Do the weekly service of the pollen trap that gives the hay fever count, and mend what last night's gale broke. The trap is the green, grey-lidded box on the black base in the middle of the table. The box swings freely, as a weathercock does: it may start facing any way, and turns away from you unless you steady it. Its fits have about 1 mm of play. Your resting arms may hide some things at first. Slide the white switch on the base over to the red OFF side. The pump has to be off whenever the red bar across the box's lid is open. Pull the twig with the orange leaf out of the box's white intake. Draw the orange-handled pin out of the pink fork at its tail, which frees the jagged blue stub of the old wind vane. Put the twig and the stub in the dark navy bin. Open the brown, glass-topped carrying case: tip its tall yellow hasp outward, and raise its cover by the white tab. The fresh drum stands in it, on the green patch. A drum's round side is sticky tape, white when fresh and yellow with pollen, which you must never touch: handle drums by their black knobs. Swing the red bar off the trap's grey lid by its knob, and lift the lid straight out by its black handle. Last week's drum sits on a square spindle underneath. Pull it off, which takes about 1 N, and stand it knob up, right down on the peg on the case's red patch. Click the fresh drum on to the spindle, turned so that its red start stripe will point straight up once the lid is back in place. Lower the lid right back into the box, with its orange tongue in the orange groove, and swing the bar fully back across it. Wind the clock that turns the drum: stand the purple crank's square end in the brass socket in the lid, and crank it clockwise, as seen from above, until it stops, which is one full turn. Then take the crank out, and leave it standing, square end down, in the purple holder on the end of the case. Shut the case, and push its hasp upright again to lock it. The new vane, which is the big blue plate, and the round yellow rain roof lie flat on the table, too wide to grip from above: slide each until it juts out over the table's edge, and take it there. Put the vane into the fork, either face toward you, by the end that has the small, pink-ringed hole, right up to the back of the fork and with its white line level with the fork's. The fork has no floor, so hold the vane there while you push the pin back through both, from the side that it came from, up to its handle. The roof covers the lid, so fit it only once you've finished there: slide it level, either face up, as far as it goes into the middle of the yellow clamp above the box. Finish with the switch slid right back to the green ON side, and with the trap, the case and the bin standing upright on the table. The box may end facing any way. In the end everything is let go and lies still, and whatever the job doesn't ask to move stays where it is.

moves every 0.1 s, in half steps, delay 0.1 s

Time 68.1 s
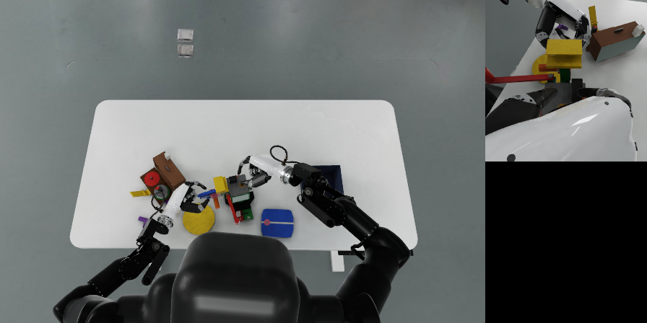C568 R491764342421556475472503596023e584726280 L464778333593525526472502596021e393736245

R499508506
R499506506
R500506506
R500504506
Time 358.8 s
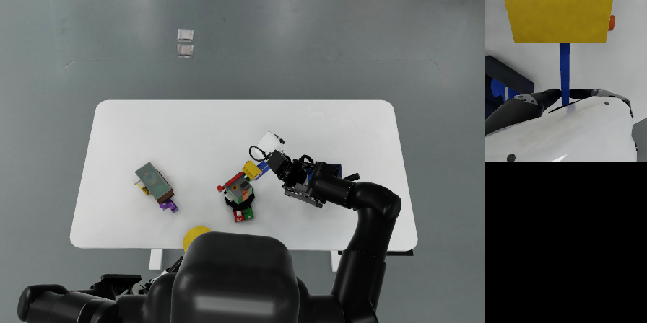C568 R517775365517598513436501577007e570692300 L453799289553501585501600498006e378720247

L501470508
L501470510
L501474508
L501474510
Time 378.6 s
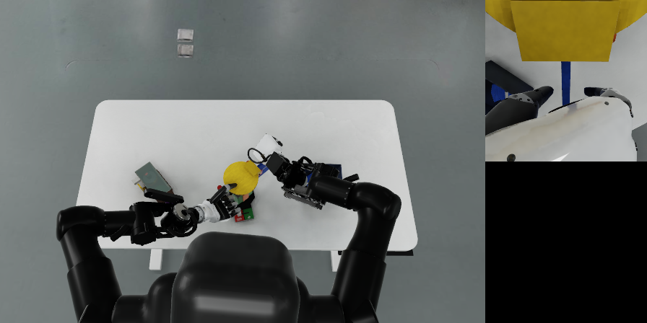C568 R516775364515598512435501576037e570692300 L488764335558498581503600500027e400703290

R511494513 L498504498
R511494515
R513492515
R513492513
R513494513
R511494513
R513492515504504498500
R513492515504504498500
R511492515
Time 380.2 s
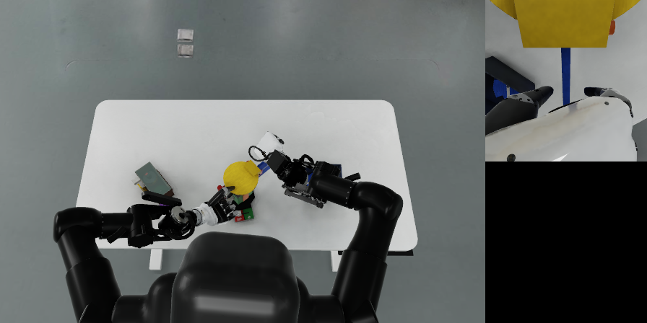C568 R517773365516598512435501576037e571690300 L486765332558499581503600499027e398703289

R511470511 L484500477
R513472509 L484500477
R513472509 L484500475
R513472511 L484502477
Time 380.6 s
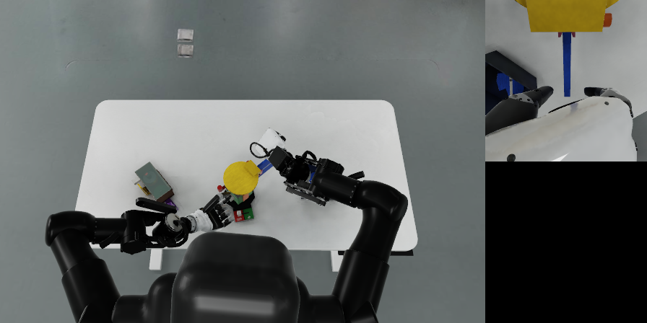C568 R518768365516598512435501576037e572688299 L482765328558499581503600499027e394702287

R513474509 L484502477500502502500
R517478507 L493512487498506502528
R518482504 L500522494496508502528
R520484502 L502526498496508504514
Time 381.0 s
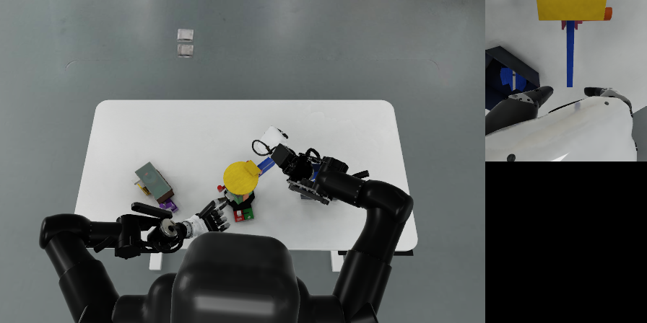C568 R519765365516598512435501576037e574685298 L480767324561501580502600497045e392702285

R520484502 L506524496498510502500
R522484502 L508524497498510502500
R522484502 L506526498498510502500
R522484502 L508524497498510502500
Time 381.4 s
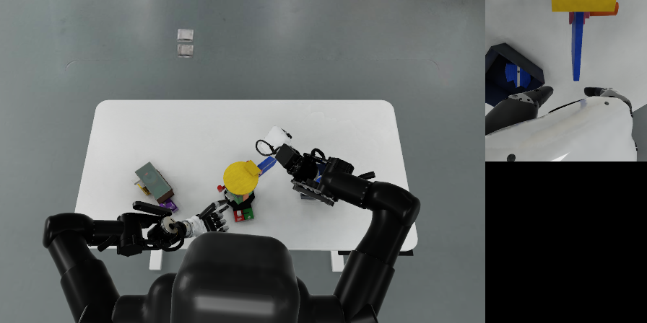C568 R522762364516598512435501576037e577684296 L480773323566504575499600495052e393703286

R526486502 L506524500498508504521
R530486500 L508524497498510504521
R532486497 L510524497496510502511
R530486496 L508524499496510502500
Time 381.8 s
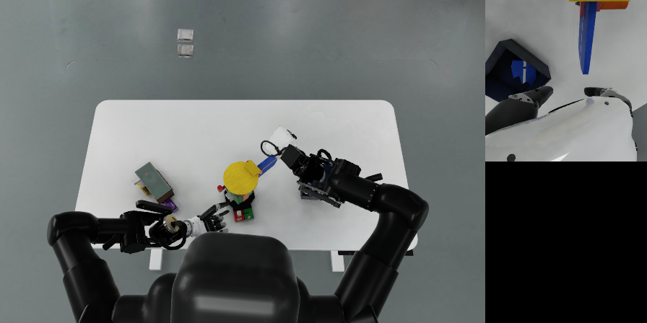C568 R526761362516598512435501576037e580682294 L481779322570508571496600492071e396704287

R532486495 L508524499498510502500
R532486497 L508524499498510502500
R522490502 L508512499500506502500
R522490500 L506504501500504500500
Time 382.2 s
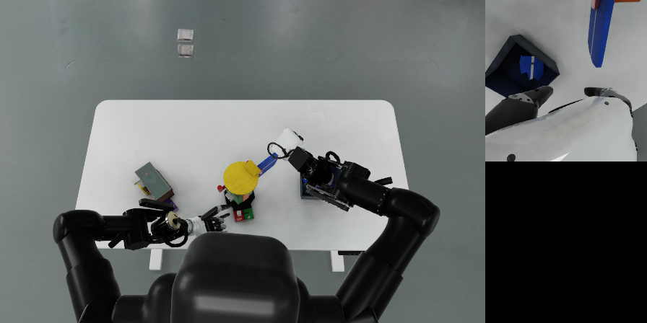C568 R530759360516598512435501576037e584680291 L482785322574511566494599490071e398705288

R528488496 L506504500
R534484495 L504508502500504502500
R534484495 L506508500
R534486497 L506508500500504502500
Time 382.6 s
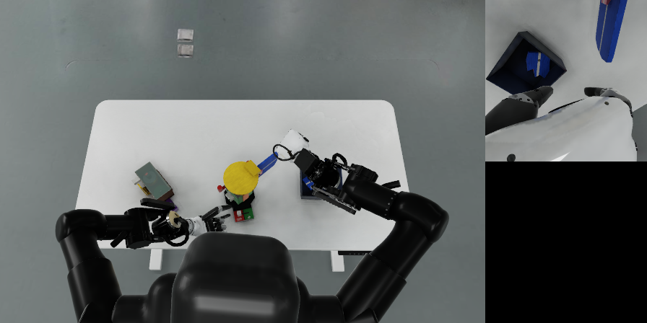C568 R534757358516598512435501576037e587679289 L482786322575512564493599489072e399705289

R528488500 L506506500
R528488498 L504500500
R530486496 L504498500
R534486495 L504498500
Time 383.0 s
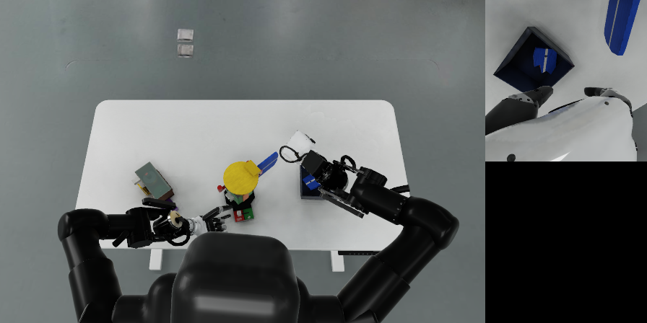C568 R538756356516598512435501576037e590678285 L482787321576513564492599489072e400706289

R532486497
R528488498
R526488498
R522490498
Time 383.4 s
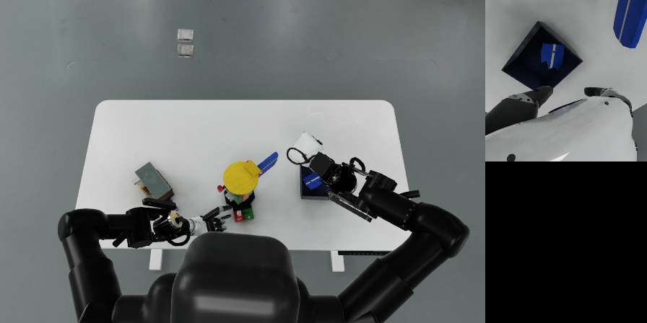C568 R543754354516598512435501576037e594677281 L483787321576513563492599489072e400706289

R520490500
R520490500
R520490500
R518492501
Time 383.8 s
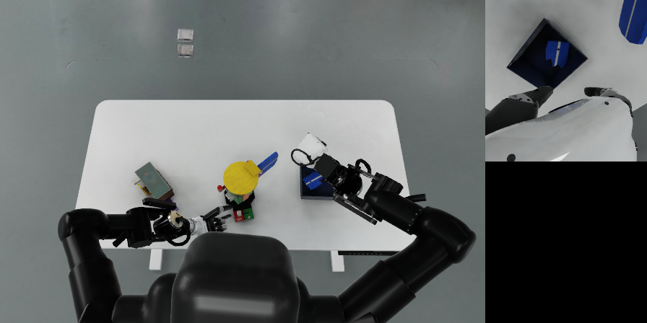C568 R545753352516598512435501576037e596676279 L483787321576513563492599489072e400706289

R516492503
R516492503
R516492503
R514494503
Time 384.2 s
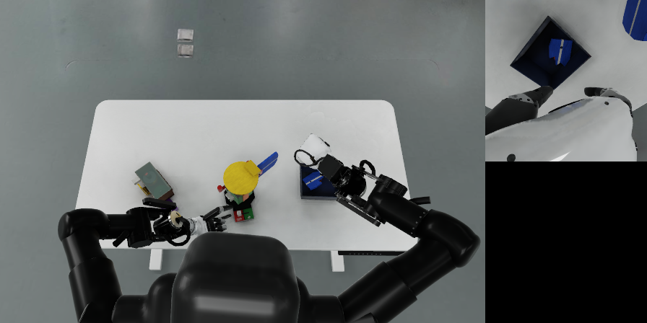C568 R547752352516598512435501576037e597676277 L483787321576513563492599489072e400706289

R514494503
R514494503
R512494503
R512494503
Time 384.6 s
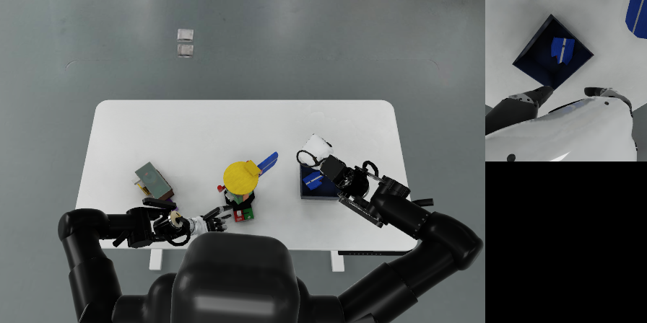C568 R549752351516598512435501576037e598675276 L483787321576513563492599489072e400706289

R512494503
R512494503
R512494503
R512494503
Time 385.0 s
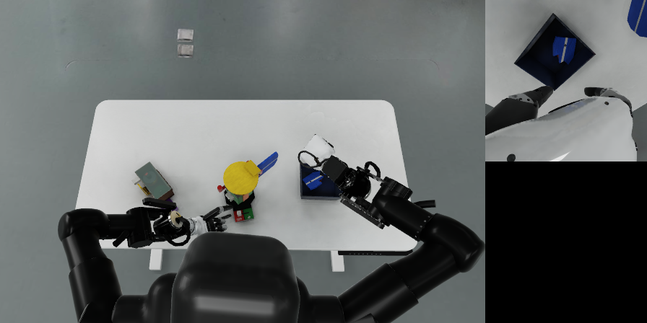C568 R550752350516598512435501576037e598675275 L483787321576513563492599489072e400706289

R512492503
R512492503
R514494503
R512496503
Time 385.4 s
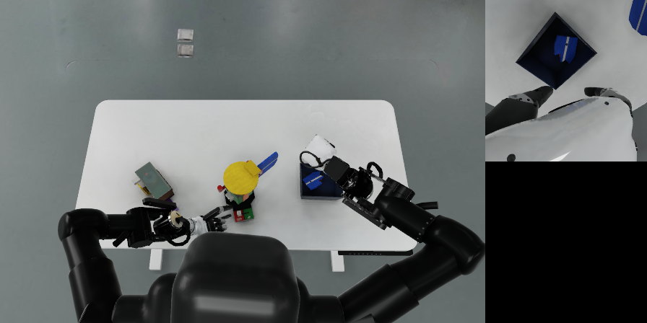C568 R551751350516598513435501576037e599675274 L483787321576513563492599489072e400706289

R508496505
R506496505
R506496505
R506496505
R506496505
R506496505
R506496505
R504498504
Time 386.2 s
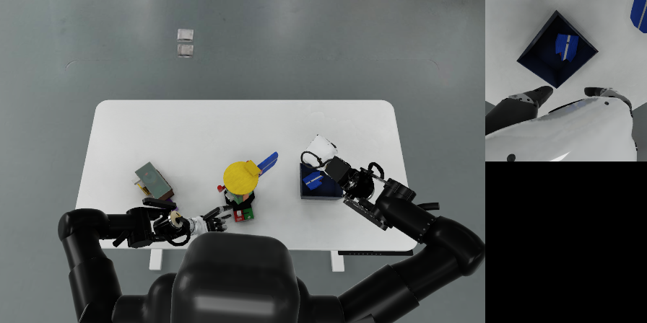C568 R551751350516598513436501576037e599675273 L483787321576513563492599489072e400706289

R504498502
R504498502
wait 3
L508498503
L519498506
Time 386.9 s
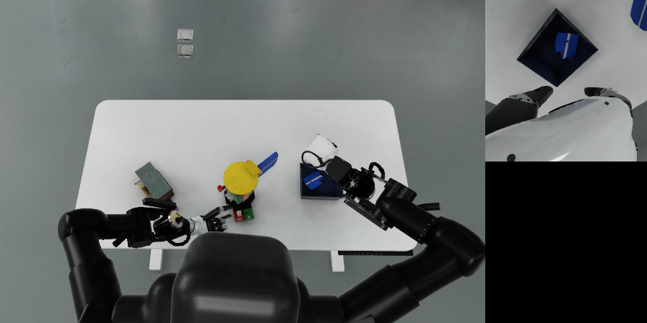C568 R552751350516598513436500577037e599675273 L483787321576513563492599489072e400706289

L521498508
L519500506
L516500505
L516500505
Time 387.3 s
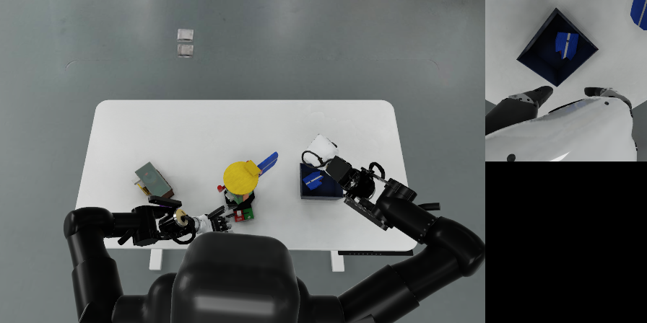C568 R552751350516598513436500577037e599675273 L487787322577513563492599490072e403707291

L514500505
L512500505
L510500505
L508500503
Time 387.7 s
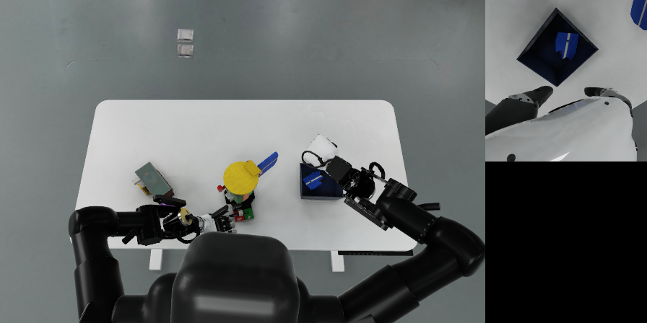C568 R552751350516598513436500577037e599675273 L490787323577513563492599489072e405707291

L506500503
L508500503
L508500503
L508500503
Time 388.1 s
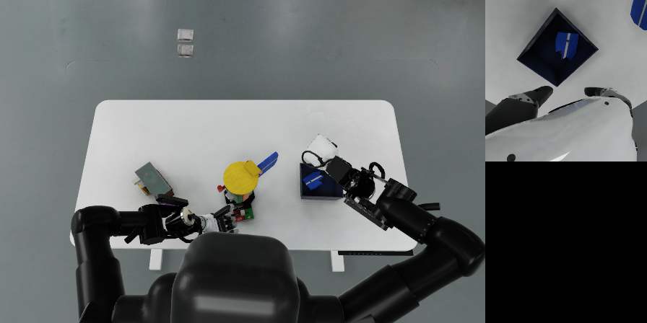C568 R552751350516598513436500577037e599675273 L491787323577513563492599490072e406708292

L506500503
L506500503
L506500503
L506500503
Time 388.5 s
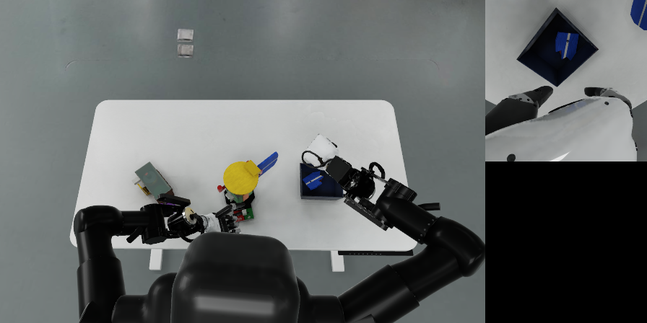C568 R552751350516598513436500577037e599675273 L493787324577513563492599490072e407708292

L504500504
L502500504
L504500504
L506500503
